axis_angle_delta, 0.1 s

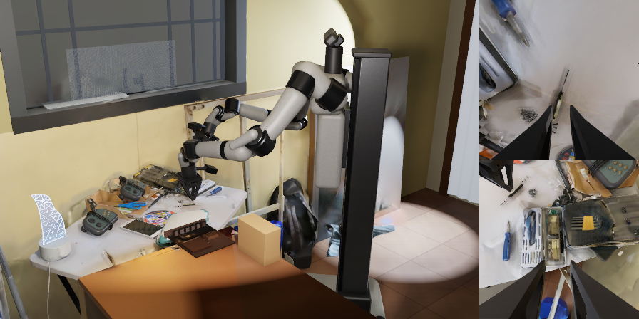R 507 -154 135, 30 50 -82, 86 -51 0, 29. L 490 62 38, -7 -6 -100, -56 83 -1, 20. Camera 71 1853 856, 12 -93 -34, -99 -13 0

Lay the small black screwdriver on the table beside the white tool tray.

right position: 0.0 0.0 0.0; gripper: 3.0
left position: 1.4 0.0 -0.1; rotation: 0.25 -0.35 -0.90 11.9; gripper: 2.0
